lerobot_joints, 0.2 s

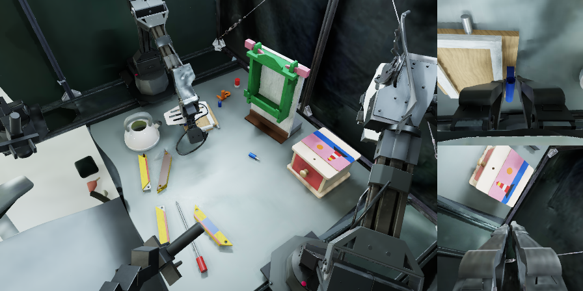R joints -56 -38 11 1 88 90, 188 -326 359, 37 27 -89, 72 52 46, 0. L joints -3 19 19 4 81 5, 5 190 40, 10 48 -87, -98 18 -2, 11. Camera -311 -529 794, 35 55 -76, 84 -55 -1
{"right_j1.pos": -55.9, "right_j2.pos": -37.9, "right_j3.pos": 11.5, "right_j4.pos": 0.7, "right_j5.pos": 88.1, "right_j6.pos": 89.6, "right_grip.pos": 0, "left_j1.pos": -2.7, "left_j2.pos": 19.2, "left_j3.pos": 18.9, "left_j4.pos": 4.1, "left_j5.pos": 81.0, "left_j6.pos": 4.6, "left_grip.pos": 18}

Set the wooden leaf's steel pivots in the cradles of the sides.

{"right_j1.pos": -55.0, "right_j2.pos": -36.7, "right_j3.pos": 10.5, "right_j4.pos": 0.7, "right_j5.pos": 88.5, "right_j6.pos": 86.9, "right_grip.pos": 21, "left_j1.pos": -2.5, "left_j2.pos": 18.2, "left_j3.pos": 17.9, "left_j4.pos": 3.7, "left_j5.pos": 83.3, "left_j6.pos": 5.0, "left_grip.pos": 0}
